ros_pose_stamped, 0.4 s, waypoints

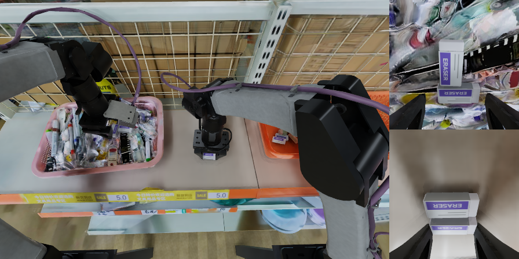R 287 -52 19, -20 0 -98, -11 -99 2, 41. L 348 242 109, 0 0 -100, -100 7 0, 60. Camera 56 2 554, 53 -1 -85, -2 -100 0
right_pose: {position: {x: 0.2873, y: -0.0517, z: 0.0188}, orientation: {x: 0.994, y: -0.053, z: -0.098, w: 0.003}}
right_gripper: {position: 0.0410}
left_pose: {position: {x: 0.3478, y: 0.2420, z: 0.1094}, orientation: {x: -0.681, y: 0.733, z: 0.000, w: 0.003}}
left_gripper: {position: 0.0595}

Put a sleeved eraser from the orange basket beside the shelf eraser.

right_pose: {position: {x: 0.2928, y: -0.0503, z: 0.0198}, orientation: {x: 0.994, y: -0.056, z: -0.090, w: -0.001}}
right_gripper: {position: 0.0313}
left_pose: {position: {x: 0.3447, y: 0.2425, z: 0.1003}, orientation: {x: -0.680, y: 0.733, z: 0.005, w: -0.004}}
left_gripper: {position: 0.0601}
